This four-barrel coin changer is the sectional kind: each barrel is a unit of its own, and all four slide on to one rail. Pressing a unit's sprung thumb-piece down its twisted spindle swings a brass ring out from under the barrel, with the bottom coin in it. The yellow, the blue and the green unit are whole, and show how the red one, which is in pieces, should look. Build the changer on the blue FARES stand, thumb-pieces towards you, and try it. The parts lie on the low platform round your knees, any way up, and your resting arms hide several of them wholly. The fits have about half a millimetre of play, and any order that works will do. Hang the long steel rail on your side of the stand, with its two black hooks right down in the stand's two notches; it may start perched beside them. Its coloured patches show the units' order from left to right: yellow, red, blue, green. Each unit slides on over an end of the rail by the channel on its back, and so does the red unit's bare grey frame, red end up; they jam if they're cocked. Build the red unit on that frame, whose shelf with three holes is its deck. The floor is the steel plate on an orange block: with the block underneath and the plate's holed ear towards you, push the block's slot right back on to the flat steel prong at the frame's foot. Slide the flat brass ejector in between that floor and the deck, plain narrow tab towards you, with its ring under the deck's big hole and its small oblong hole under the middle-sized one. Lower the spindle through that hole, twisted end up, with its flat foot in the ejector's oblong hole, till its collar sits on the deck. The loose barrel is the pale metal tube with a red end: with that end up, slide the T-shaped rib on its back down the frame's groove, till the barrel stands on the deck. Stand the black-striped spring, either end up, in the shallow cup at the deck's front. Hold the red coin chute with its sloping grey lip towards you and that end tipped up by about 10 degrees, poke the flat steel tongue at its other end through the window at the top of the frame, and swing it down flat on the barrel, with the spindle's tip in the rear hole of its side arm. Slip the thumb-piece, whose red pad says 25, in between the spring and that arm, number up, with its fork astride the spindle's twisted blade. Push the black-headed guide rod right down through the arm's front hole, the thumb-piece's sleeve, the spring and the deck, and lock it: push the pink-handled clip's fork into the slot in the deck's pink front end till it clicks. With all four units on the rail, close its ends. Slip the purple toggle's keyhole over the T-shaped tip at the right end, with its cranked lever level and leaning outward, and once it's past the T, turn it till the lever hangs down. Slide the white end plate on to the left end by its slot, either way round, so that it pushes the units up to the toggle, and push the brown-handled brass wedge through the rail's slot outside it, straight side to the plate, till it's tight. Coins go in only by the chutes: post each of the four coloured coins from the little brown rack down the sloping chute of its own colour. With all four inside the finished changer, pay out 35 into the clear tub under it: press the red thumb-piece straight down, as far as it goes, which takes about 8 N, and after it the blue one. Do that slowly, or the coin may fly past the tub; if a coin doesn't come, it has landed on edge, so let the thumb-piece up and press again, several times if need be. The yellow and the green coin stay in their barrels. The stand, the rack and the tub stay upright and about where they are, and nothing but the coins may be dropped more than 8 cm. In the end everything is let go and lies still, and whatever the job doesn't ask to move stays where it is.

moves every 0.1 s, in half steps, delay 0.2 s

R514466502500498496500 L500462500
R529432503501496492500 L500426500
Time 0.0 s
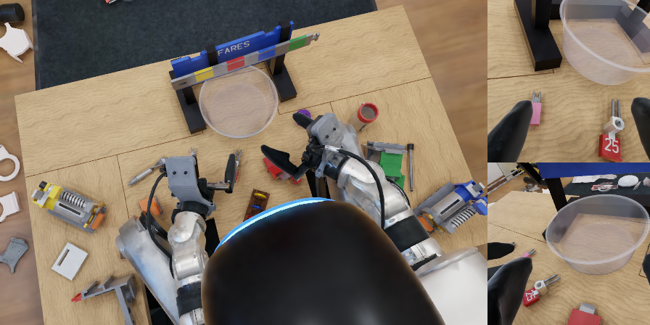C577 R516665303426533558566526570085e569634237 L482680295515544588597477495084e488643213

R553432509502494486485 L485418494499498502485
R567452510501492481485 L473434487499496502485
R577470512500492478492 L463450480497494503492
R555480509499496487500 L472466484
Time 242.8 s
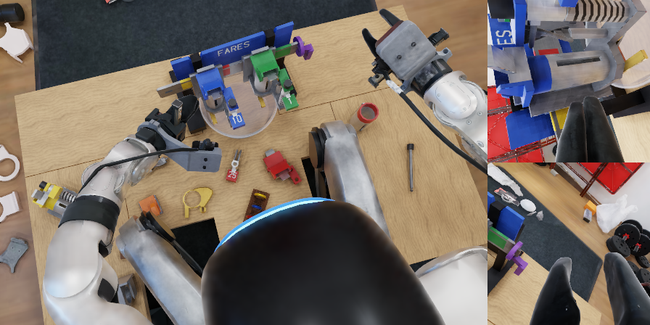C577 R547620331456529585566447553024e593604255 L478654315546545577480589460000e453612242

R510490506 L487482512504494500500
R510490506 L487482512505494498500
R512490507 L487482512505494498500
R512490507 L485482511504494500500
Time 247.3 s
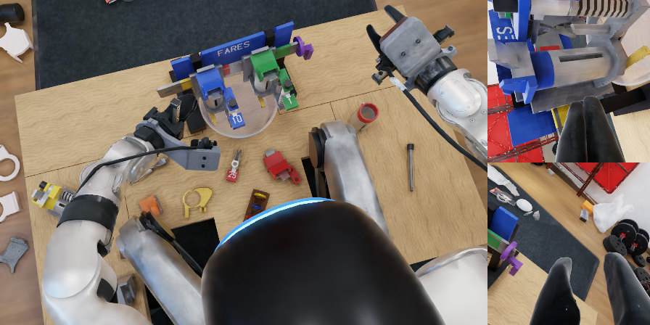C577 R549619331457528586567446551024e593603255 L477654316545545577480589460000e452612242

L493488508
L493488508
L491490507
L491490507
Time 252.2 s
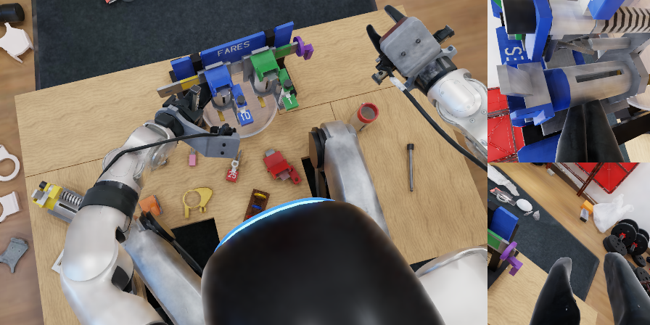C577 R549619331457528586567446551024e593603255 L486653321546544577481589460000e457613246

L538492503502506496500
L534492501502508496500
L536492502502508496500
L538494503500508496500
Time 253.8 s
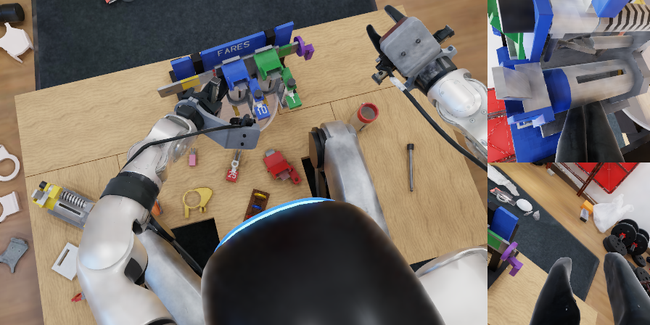C577 R549619331457528586567446551024e593603255 L493653325543545578481589459000e461614249

L552490500502512494500
L548490498502512494500
L548488498502512494500
L550488499502512494500
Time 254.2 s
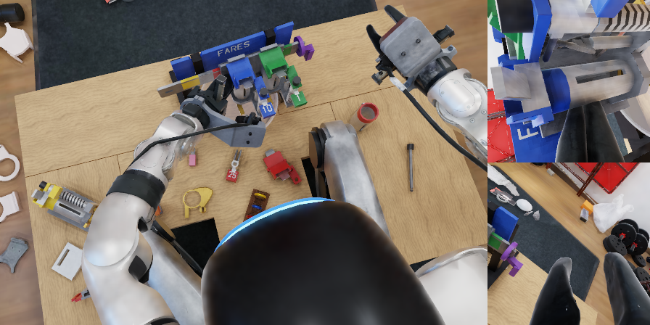C577 R549619331457528586567446551024e593603255 L495653325544545578481589459000e462614250

L554490500502512494500
L548490498502510496500
L548490498502510496500
L548490498502510496500
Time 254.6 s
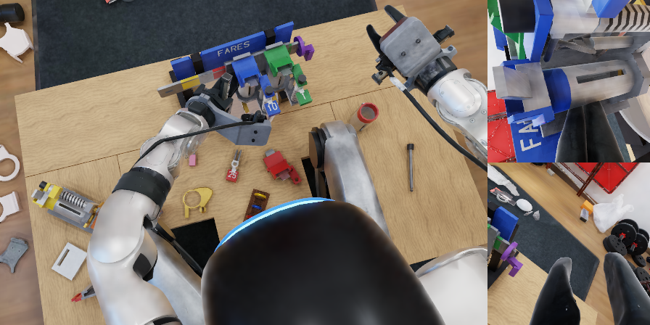C577 R549619331457528586567446551024e593603255 L497653326544545578481589459000e464615251

L552488500502512494500
L548490498500512494500
L543490496500512494500
L537490494502512494500
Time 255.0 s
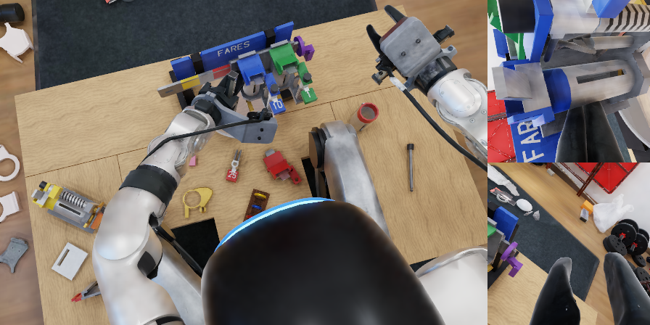C577 R549619331457528586567446551024e593603255 L499653327544545578481589459000e465615252

L537490494502510496500
L537488494502510496500
L537490494502512496500
L537488494502512494500
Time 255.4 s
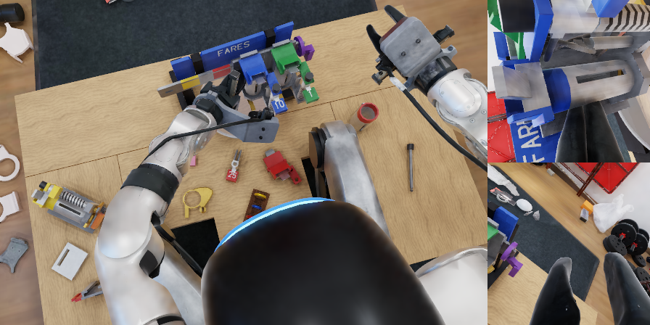C577 R549619331457528586567446551024e593603255 L499653327543545578481589459000e465615252

L537490494502512494500
L537490494502512494500
L537490494502512494500
L542488493502512494500
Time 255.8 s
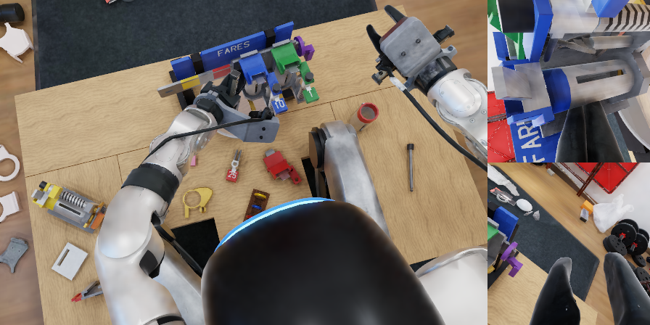C577 R549619331457528586567446551024e593603255 L499653327544545578481589459000e466615252

L545488495502512494500
L550488494502512494500
L554488494502514494500
L554488496502514494500
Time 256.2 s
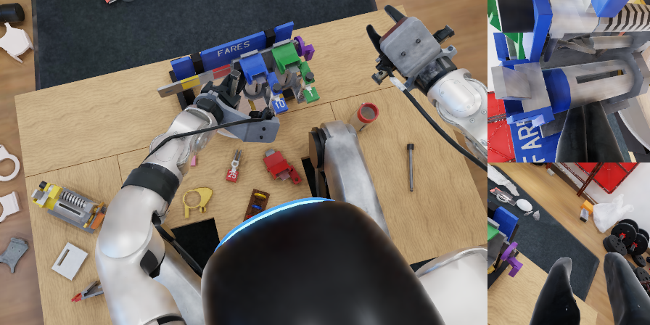C577 R549619331457528586567446551024e593603255 L500653327544545578481589459000e466615252

L558488496502514494500
L552488493502512494500
L546488493500512494500
L547488491500514494500
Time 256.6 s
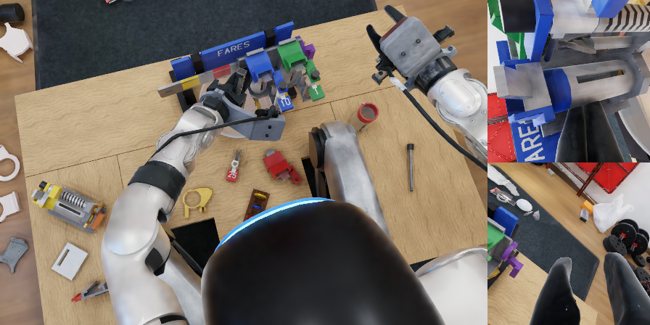C577 R549619331457528586567446551024e593603255 L502653328544545578481589459000e467615253

L547488491500514494500
L547486491503514493500
L547488491503514493500
L547488491503514493500
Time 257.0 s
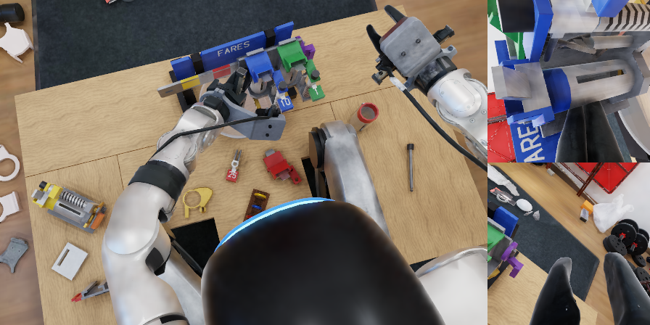C577 R549619331457528586567446551024e593603255 L502653328544545578481589459000e468615253

L547488491503514493500
L547486491502514494500
L524492495501506498500
L501500498500500500500
L483490482499500502500
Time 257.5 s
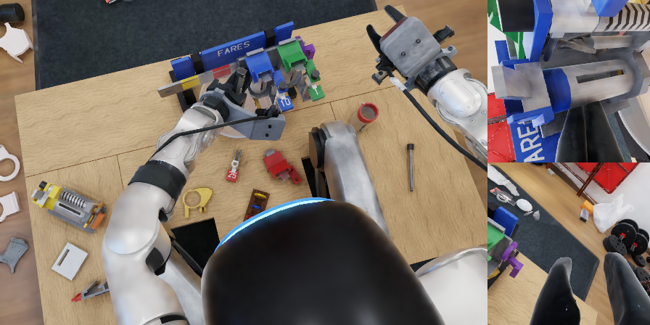C577 R549619331457528586567446551024e593603255 L502653328544545578481589459000e466615253

L464482466499498502500
L454492453494496500526
L452504454489494495526
L459508462488496493518
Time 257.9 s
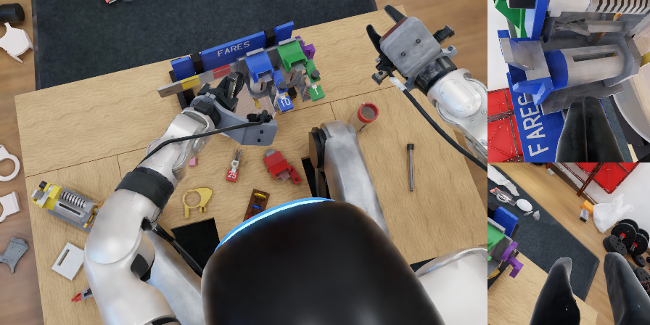C577 R549619331457528586567446551024e593603255 L495652323541547578480588457007e461614249

L452514463488494493500
L448518464486494492500
L444522462484492491500
L443518459483492493500
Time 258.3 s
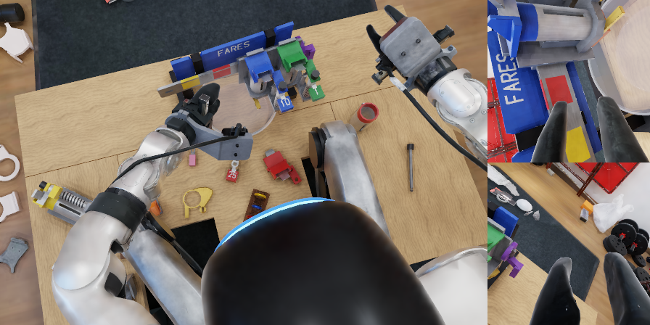C577 R549619331457528586567446551024e593603255 L483656315538553576485584448025e453612241

L439518458485492494500
L440516456485492494500
L445512454485494494500
L441510450484492496500
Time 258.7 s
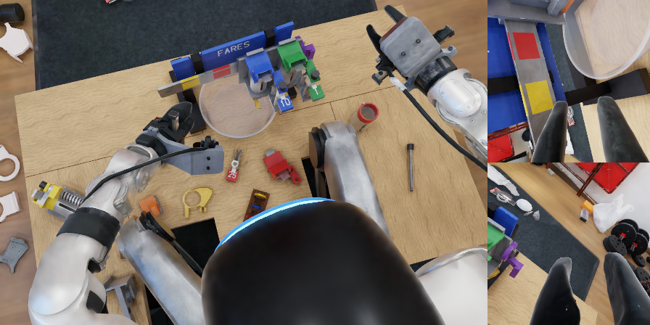C577 R549619331457528586567446551024e593603255 L472659308536559572490579440025e448610235

L440510447486492497500
L445506445487492495500
L447504444487492495500
L448502442486492497500
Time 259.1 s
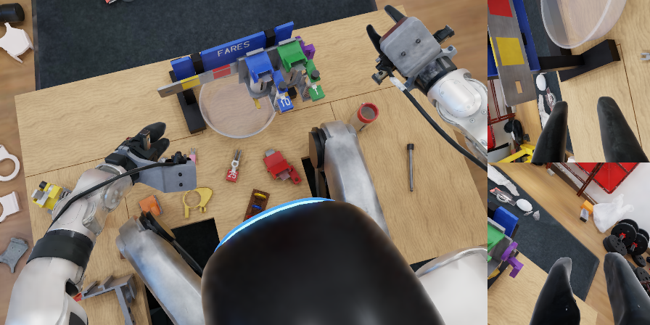C577 R549619331457528586567446551024e593603255 L461660299532565569494574433025e445608229

L451498441486494497500
L452496437487494499500
L451494435487494499500
L470498457492496499500
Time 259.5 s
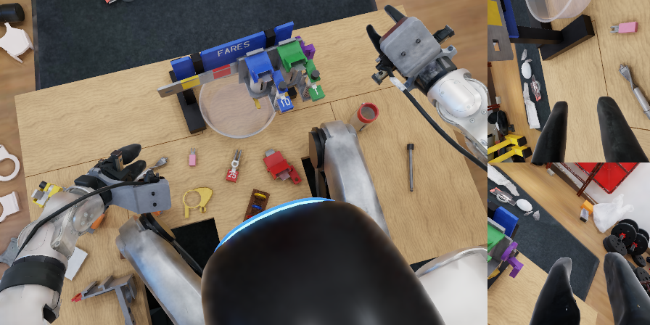C577 R549619331457528586567446551024e593603255 L451660289529570565497569428025e442604223

L474496457490496498500
L463496444487494501500
L453492429484494502500
L459496425483494499500
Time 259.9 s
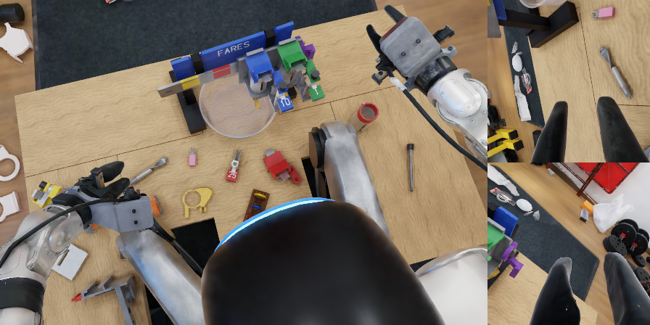C577 R549619331457528586567446551024e593603255 L444658281526574562499565424025e441600217

L462500424483492499500
L459502421482490501500
L460510419480486502500
L462518418478484502500
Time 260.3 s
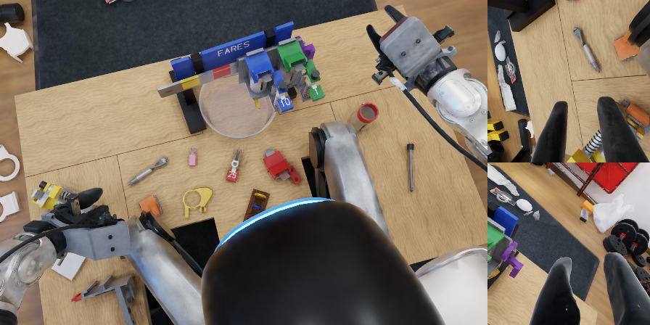C577 R549619331457528586567446551024e593603255 L438657268524579556500558418025e441595211

L462524418477482499500
L469530418477480499500
L465534417478476502500
L465538417478476502500
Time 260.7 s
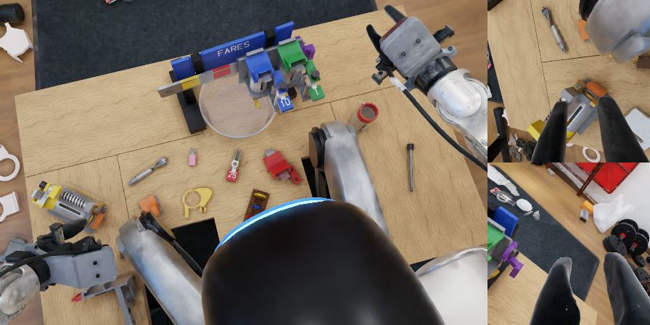C577 R549619331457528586567446551024e593603255 L432661254518587547509546411025e442593207

L468538415478478502500
L465534412477476504500
L467532411477476504500
L466532415478478506500
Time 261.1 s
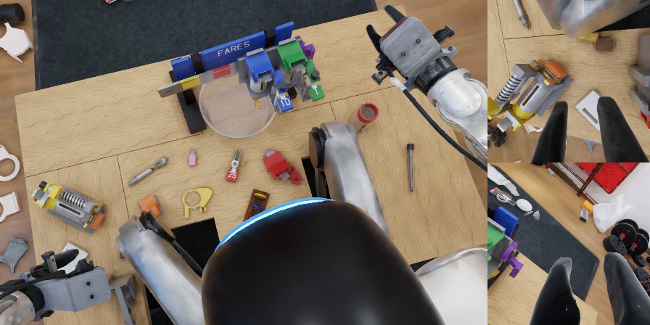C577 R549619331457528586567446551024e593603255 L428666243514591539518537409025e442592206

L469530423480482507500
L474528431482484508500
L479524440484486507500
L482516454488490504500
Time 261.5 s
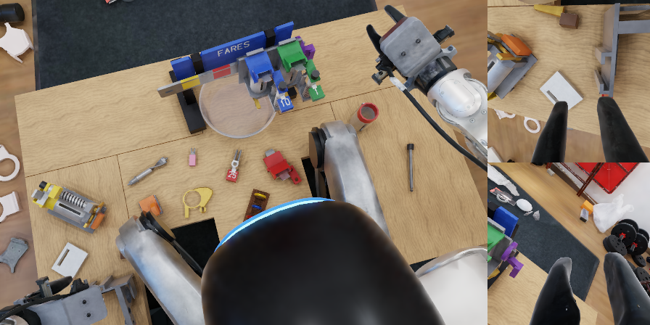C577 R549619331457528586567446551024e593603255 L425671232509594532526529408025e443593205

L487518469490494503500
L490520477492496503500
L492522477492496503500
L489522474492496503500
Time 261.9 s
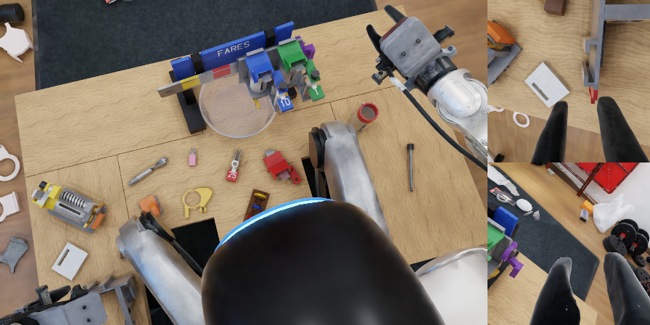C577 R549619331457528586567446551024e593603255 L424674230507595530529527408025e442595205

L489522474490496503500
L489520474490496503500
L490518477492496503500
L491516475492496503500
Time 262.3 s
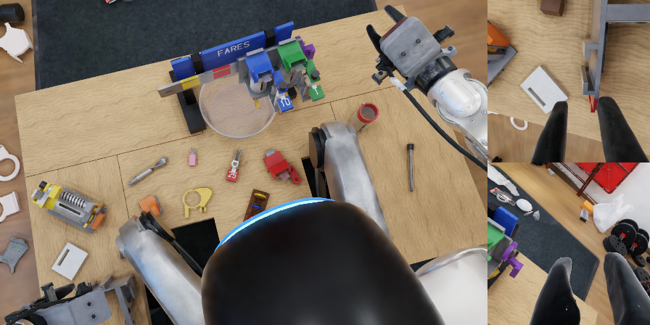C577 R549619331457528586567446551024e593603255 L424676231507595530529527408025e442597206

L493516475492496503500
L494516474490496503500
L495516470488498502500
L496518468488498504500
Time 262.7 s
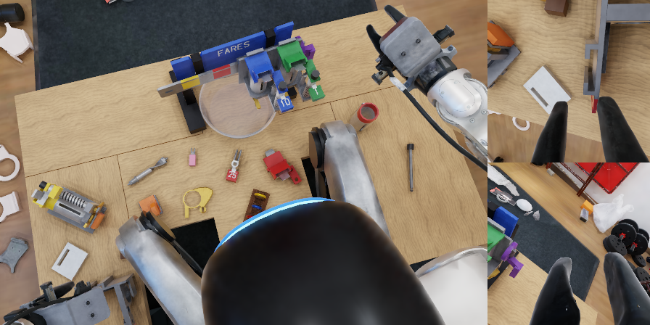C577 R549619331457528586567446551024e593603255 L423676232507594532529529409025e442598206

L496518468488498504500
L496518468488498504500
L497518464487498501500
L497518464487498501500
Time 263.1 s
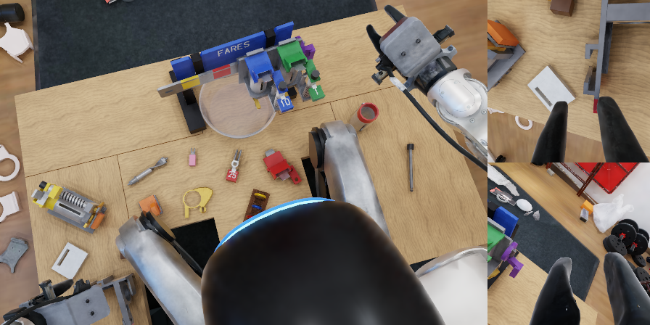C577 R549619331457528586567446551024e593603255 L423676232507594533529530409025e442598206

L497506471488498502500
L497496475491498501500
L500486478493500501500
L497476486499502502500
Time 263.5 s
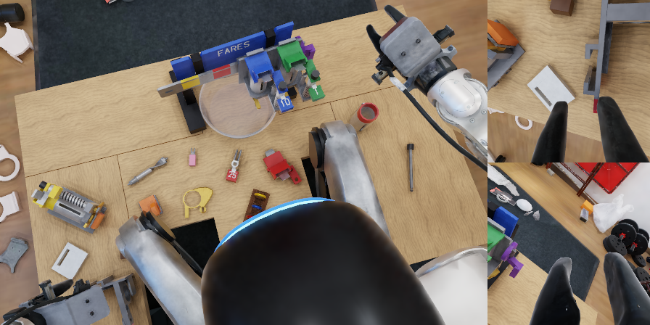C577 R549619331457528586567446551024e593603255 L424676232507595532529528409025e442597206

L496480479491502505500
L494488472484504507500
L493494465479504509500
L491498464479502509500
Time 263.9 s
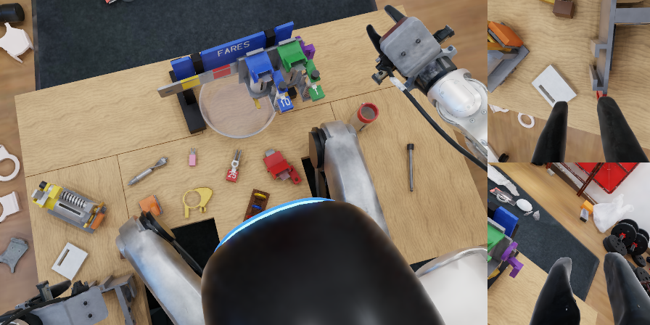C577 R549619331457528586567446551024e593603255 L424672232506595531527528408025e442594205

L492504467482490512500
L494508472486478518500
L495508474490482513500
L496506477493488508500
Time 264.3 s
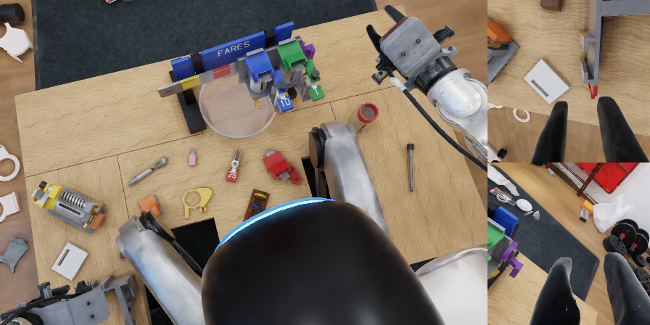C577 R549619331457528586567446551024e593603255 L424672230498597524529523407025e443591204

L493504475492494503500
L495504476493496501500
L493502475493496501500
L493502475493496501500
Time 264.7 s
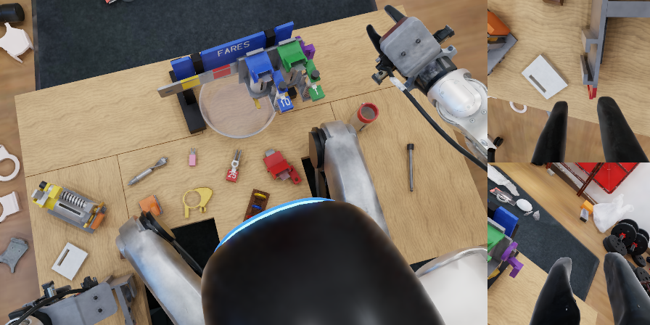C577 R549619331457528586567446551024e593603255 L424672230496597524531524408025e443590203

L493502475493496501500
L493502475493496501500
L493502475493498501500
L493502480495498502500
L495502487
L496502490
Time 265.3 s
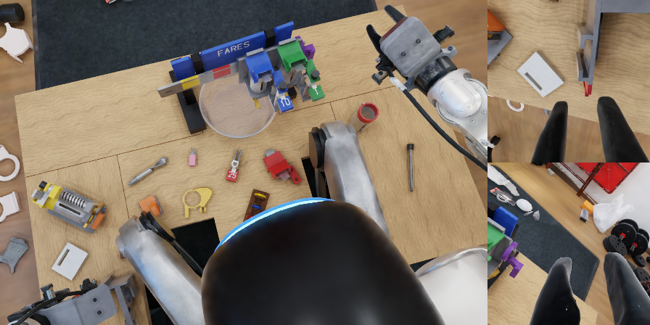C577 R549619331457528586567446551024e593603255 L423672228496597522531522408025e443589203

L496500490
L496500490
L496502490
L497502490
L497502490
L497502490
L497502490
L497502490
L497502490
L497502490
L497500492
L497500497
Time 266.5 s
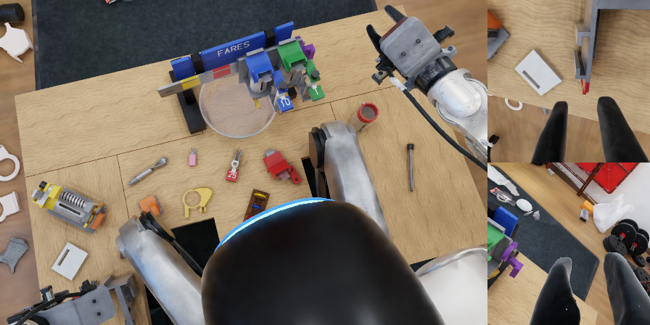C577 R549619331457528586567446551024e593603255 L423673227495598521532522408025e443590203

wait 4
L502512496
L503524493499500502500
L501536498
L498540504
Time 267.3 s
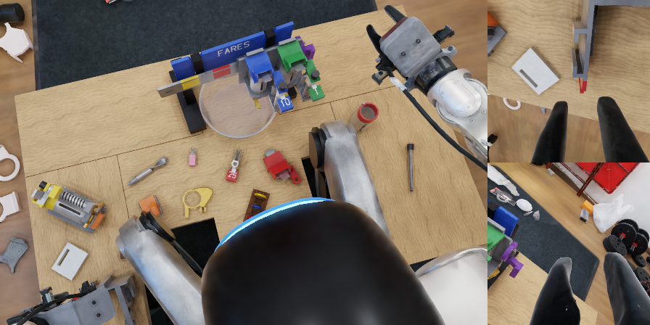C577 R549619331457528586567446551024e593603255 L423675227495598521532521408025e443592204

L496536505
L494520500
L494516500
L497518503
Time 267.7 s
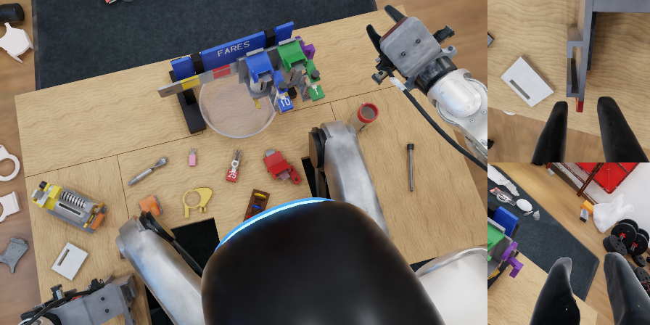C577 R549619331457528586567446551024e593603255 L423680227494598521532522408025e442596205

L498520504
L497514501
L499514502
L501516503
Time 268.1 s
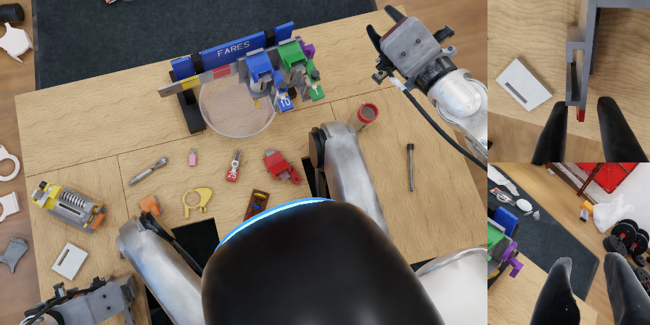C577 R549619331457528586567446551024e593603255 L422683228494598521532522408025e442599206

L501516503
L497510501
L500506500
hold
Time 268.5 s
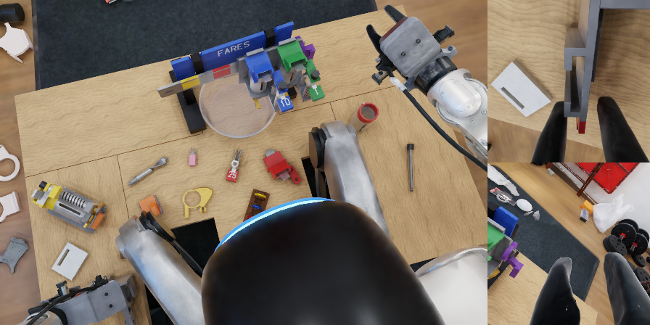C577 R549619331457528586567446551024e593603255 L422686228494598521532522408025e442601207

hold
hold
L502502501502500501475
L500502500500500500475
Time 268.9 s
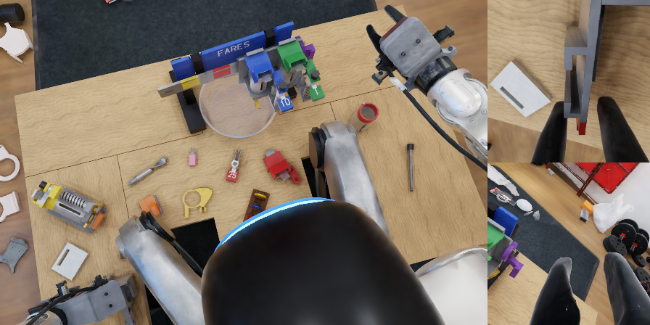C577 R549619331457528586567446551024e593603255 L422686228494598521532522408025e442601207

L502500501500500500488
hold
hold
hold
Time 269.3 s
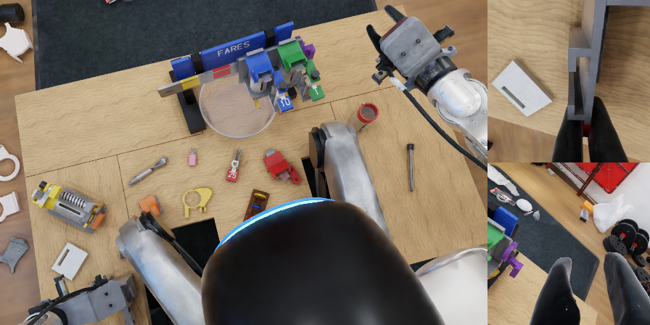C577 R549619331457528586567446551024e593603255 L422686229493597522532523408004e442601207

hold
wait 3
L500470500
L499440502502498501497
L501438507
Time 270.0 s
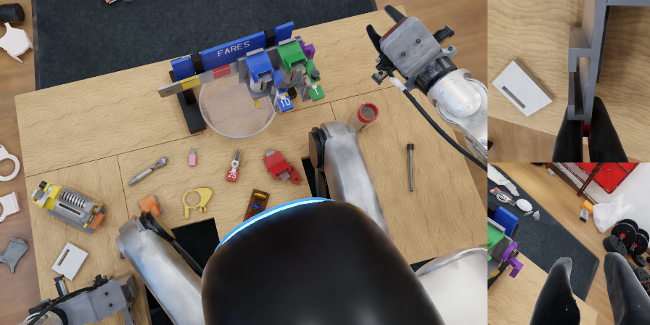C577 R549619331457528586567446551024e593603255 L422685228493598520532521408004e442599206

L499448530516486498497
L493452545522474498497
L482450553530464499497
L479452552530462499497
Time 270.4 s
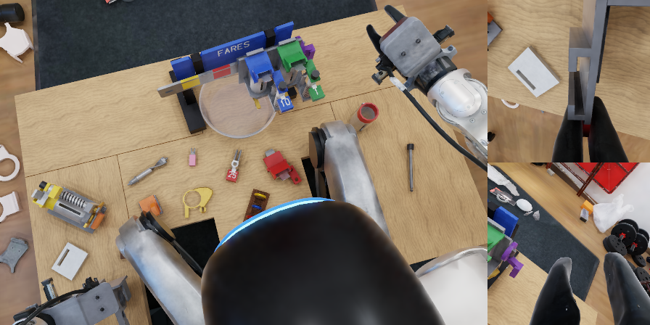C577 R549619331457528586567446551024e593603255 L421675230492597524538525411004e443592204

L478454549531462498497
L476452548533460498497
L477450547533460498497
L478450547531460498497
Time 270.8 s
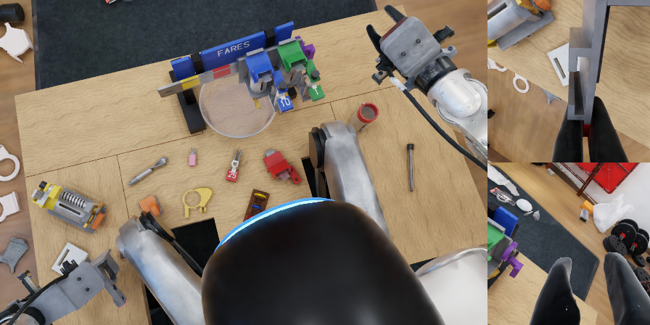C577 R549619331457528586567446551024e593603255 L418667236486592536557537427004e444588203

L492452557531468493497
L507456568532476491497
L531470573527494492497
L545482575521508491497
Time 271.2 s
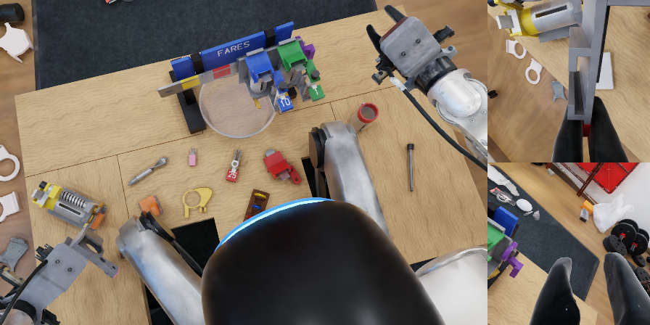C577 R549619331457528586567446551024e593603255 L417661244481587546571544446004e444586202

L554490574518518492497
L559492572515526495497
L563494567513532499497
L554492559513530501497
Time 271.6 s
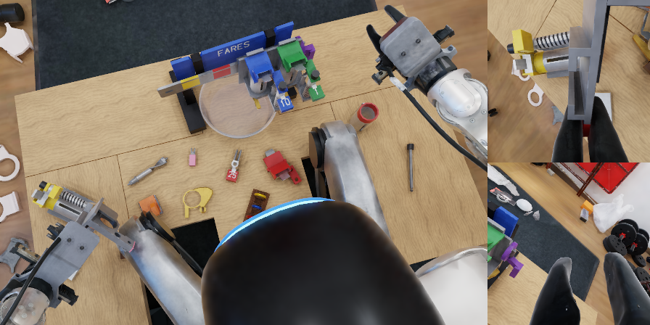C577 R549619331457528586567446551024e593603255 L428660255491583555569545443004e444587203

L558492558513532501497
L563490558514534502497
L555490551514530502497
L556486549516530504497
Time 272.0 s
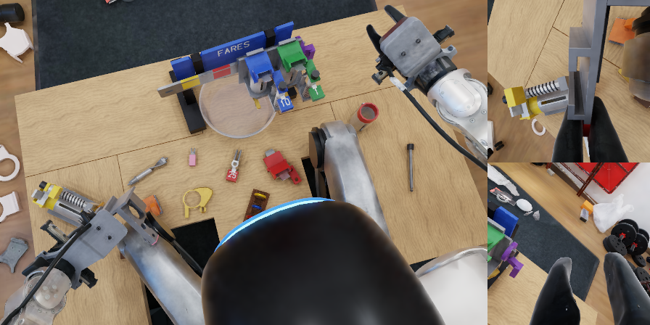C577 R549619331457528586567446551024e593603255 L438661263503581559558546433004e443591205

L562482554518534503497
L553482550516530502497
L556478549520530504497
L563476552522534505497
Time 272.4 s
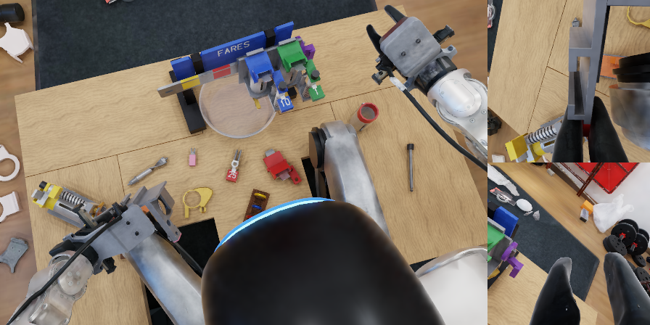C577 R549619331457528586567446551024e593603255 L447661268513578561545551426004e442594207

L555476546520528504497
L553470545523526507497
L562466549527530507497
L554468544524526504497
